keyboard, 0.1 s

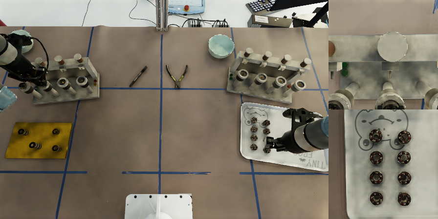R 418 693 107, 0 100 0, 98 0 -19, 39. L -512 657 369, 0 100 0, 99 0 11, 25. Camera 802, 0 93 35, 100 0 0

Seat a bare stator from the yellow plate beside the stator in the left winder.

L> x21
